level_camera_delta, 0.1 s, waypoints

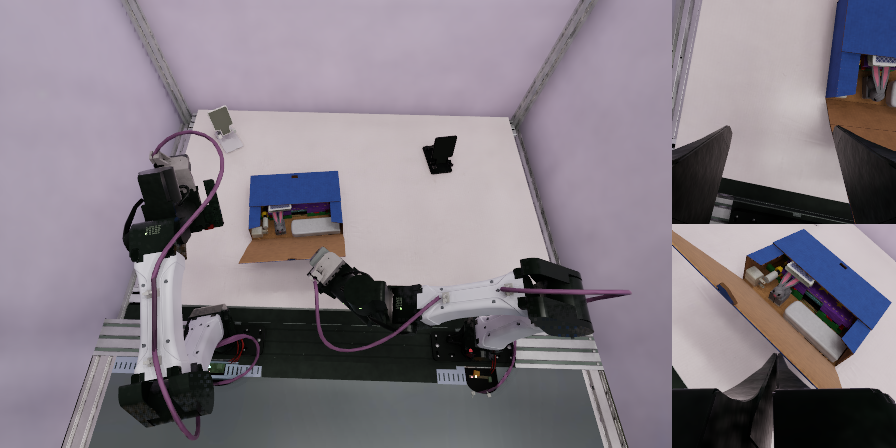R -35 757 331, -68 19 71, 65 -30 70, 0. L -314 710 426, -13 66 73, 98 -1 19, 83. Camera 930, 0 87 49, 100 0 0

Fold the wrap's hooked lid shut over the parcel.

R497453559503516512500 L497489505505500501501
